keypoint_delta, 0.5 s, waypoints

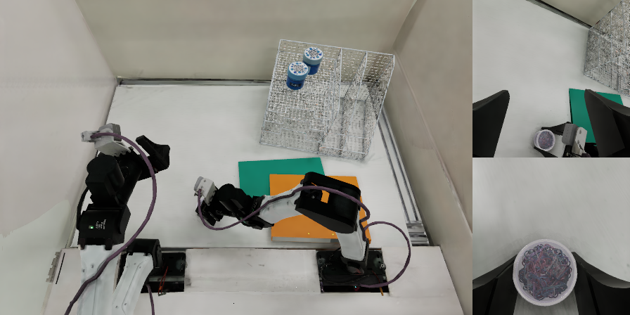R -121 926 352, -84 45 32, 35 0 94, 54. L -231 654 401, 11 25 96, 88 -48 2, 88. Camera 953, -1 86 51, 100 1 0

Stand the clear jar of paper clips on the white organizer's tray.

R513447510514507541513508502 L500500500500500500500499500
